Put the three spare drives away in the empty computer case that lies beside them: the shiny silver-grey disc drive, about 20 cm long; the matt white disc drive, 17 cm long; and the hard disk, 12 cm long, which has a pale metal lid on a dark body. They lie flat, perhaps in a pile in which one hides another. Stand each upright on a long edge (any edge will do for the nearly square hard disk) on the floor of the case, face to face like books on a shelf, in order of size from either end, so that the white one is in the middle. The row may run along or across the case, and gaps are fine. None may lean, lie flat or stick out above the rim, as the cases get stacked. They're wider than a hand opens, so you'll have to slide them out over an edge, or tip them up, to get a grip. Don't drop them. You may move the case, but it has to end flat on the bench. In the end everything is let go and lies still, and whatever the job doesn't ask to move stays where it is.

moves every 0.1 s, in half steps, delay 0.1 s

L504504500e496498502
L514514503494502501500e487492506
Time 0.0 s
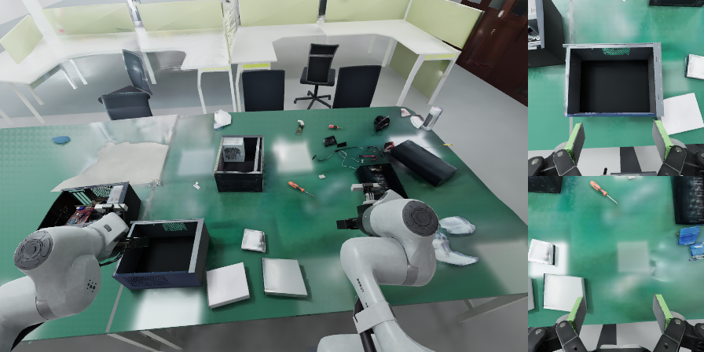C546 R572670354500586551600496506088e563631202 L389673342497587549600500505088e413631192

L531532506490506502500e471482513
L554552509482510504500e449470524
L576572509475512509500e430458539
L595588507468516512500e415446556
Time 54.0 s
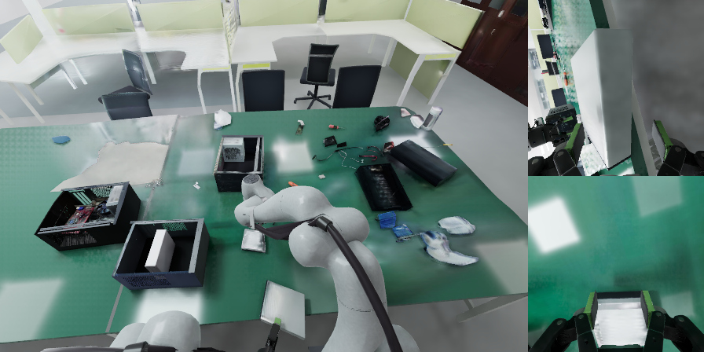C546 R483760409501600500598499479060e539634323 L508767298532550580480587454087e455620249

L527518571
L522522560497496503500
L518526547497496503500
L512528528
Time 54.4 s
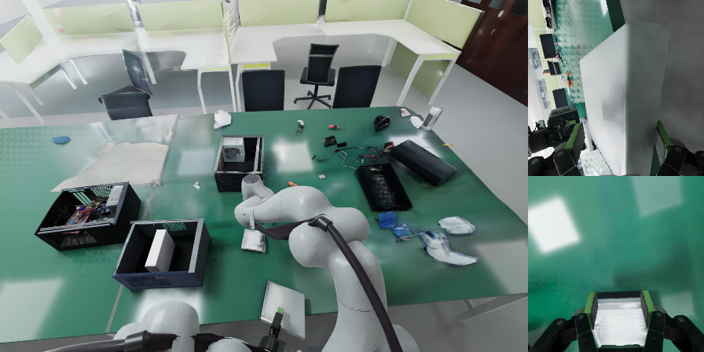C546 R483760409501600500598499479060e539634323 L511766306533550581482587454087e456620253

L511524519
L509510516
L506496515
L506486515
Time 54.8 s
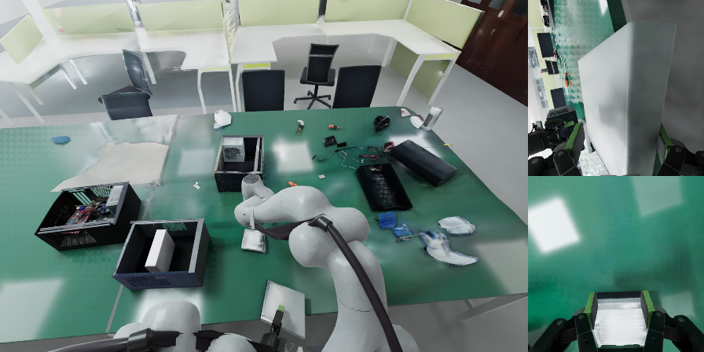C546 R483760409501600500598499479060e539634323 L511766308532550580483586453087e456620254

L506474515
L509448520
L511420526
L511402535
L506394539
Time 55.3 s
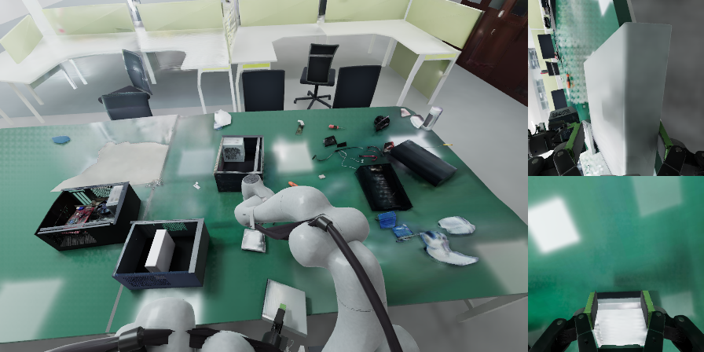C546 R483760409501600500598499479060e539634323 L514762309533550580482586453087e453618254

L495416528500496504460
L485444515500496504460
L480476498500496504460
L476498491501496506460
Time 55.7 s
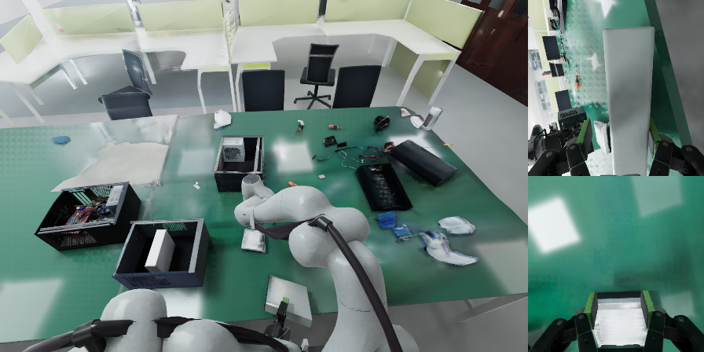C546 R483760409501600500598499479060e539634323 L515751311534550580482587453063e443612256

L477510488501496506460
L479514487501496506460
L482512488501496506460
L482512488501496506460
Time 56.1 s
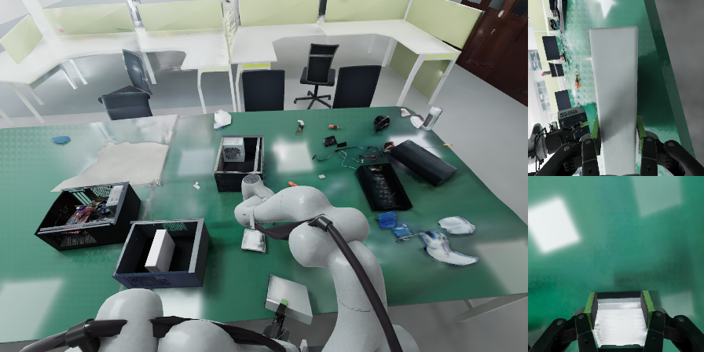C546 R483760409501600500598499479060e539634323 L514751311534550580482586453045e442611256

L483500492501496506460
L485488496501496506490
L495450518501496506490
L502412540501496506490
L504412540502496506490
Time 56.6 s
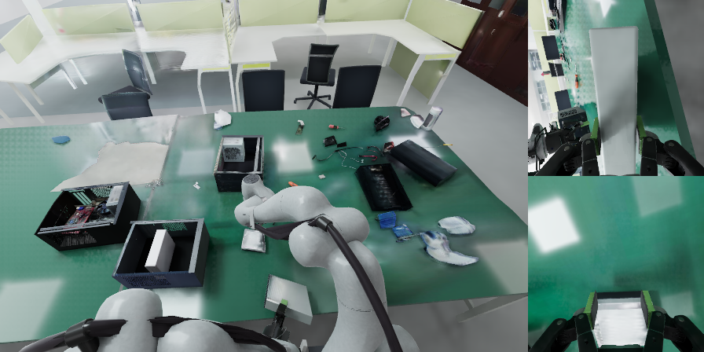C546 R483760409501600500598499479060e539634323 L514750311533551580481586453045e441611256

L503422536
L500444520
L496468506
L496480502
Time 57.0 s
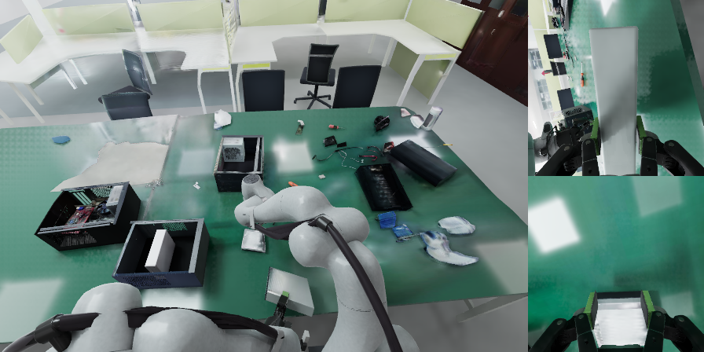C546 R483760409501600500598499479060e539634323 L515742315532551580481586453045e434608258

L497482503
L502480504
L505480502
L505484502
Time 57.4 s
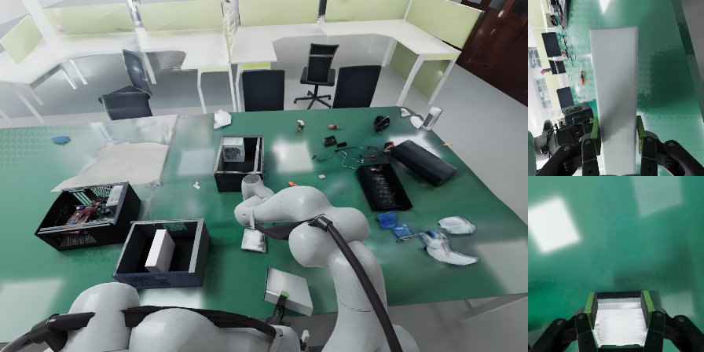C546 R483760409501600500598499479060e539634323 L514742316531551580480586453045e433608258

L503490501
hold
hold
L498504501
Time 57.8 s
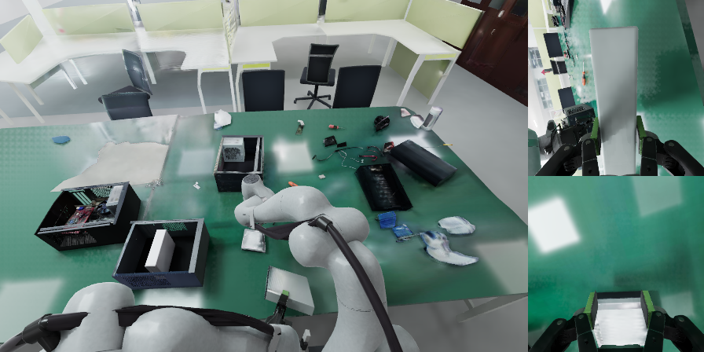C546 R483760409501600500598499479060e539634323 L515740316531551580481586453045e431607258

hold
hold
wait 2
L477482503496492502490
L455464502492486501490
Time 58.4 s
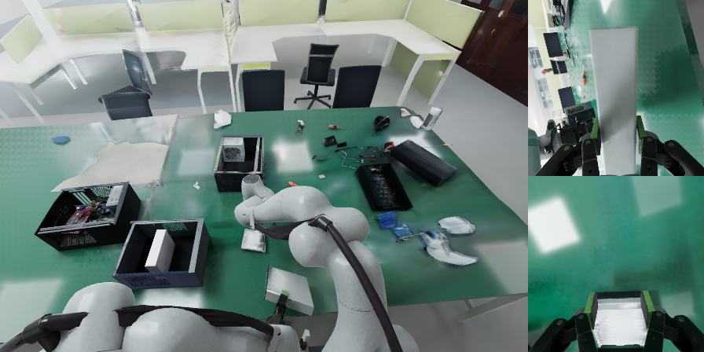C546 R483760409501600500598499479060e539634323 L514740316531551581481586453045e430607258

L455460502492488501490
L444442501491486500490
L433432501489482500490
L424426500487478501490
